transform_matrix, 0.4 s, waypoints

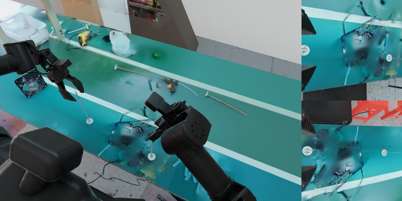R 371 -173 312, 4 47 -88, 100 -8 0, 57. L 417 278 258, 0 -47 -88, -100 0 0, 57. Camera 10 -326 1036, 55 25 -80, 42 -91 0
right matrix: 0.069 0.997 0.036 0.371 0.880 -0.078 0.468 -0.173 0.470 -0.001 -0.883 0.312; gripper: 0.057
left matrix: -0.001 -1.000 -0.004 0.417 -0.885 0.003 -0.466 0.278 0.466 0.003 -0.885 0.258; gripper: 0.057

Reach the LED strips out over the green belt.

right matrix: 0.068 0.997 0.033 0.370 0.880 -0.075 0.469 -0.158 0.470 -0.002 -0.883 0.256; gripper: 0.056
left matrix: -0.002 -1.000 -0.004 0.416 -0.885 0.004 -0.465 0.278 0.465 0.003 -0.885 0.257; gripper: 0.056
